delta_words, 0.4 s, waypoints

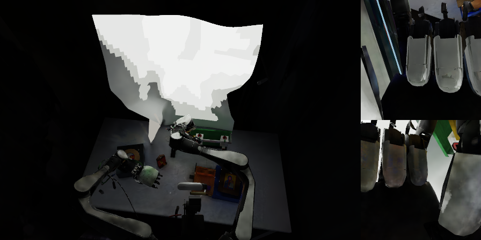R 27 1068 616, -14 99 2, -12 0 -99, 28, tips 44 99 69, 47 45 75, 26 76 7, 41 75 -7, 54 72 -21. L -196 1190 388, -19 85 -48, 95 5 -30, 33, tips 46 -99 68, 45 -41 71, 25 -71 7, 30 -78 -17, 50 -69 -22. Camera 1288, -1 83 56, 100 2 0

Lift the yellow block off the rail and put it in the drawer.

R down 14 tipaway 0 open 7t500499500i500501500 L tipaway 0 open 4t500501500r500500500
